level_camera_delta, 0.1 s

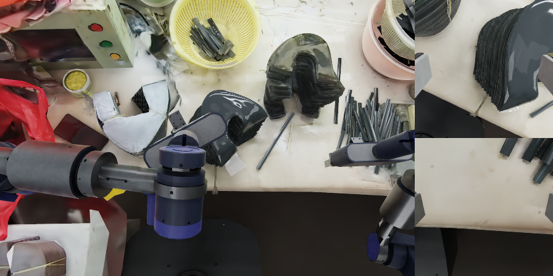R 423 757 119, 1 100 -1, 100 -1 4, 90. L -39 598 166, -4 93 35, 87 -14 47, 76. Camera 845, 1 97 25, 100 -2 0

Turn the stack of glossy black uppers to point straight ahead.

R497500503500497501499 L500500500500500500501
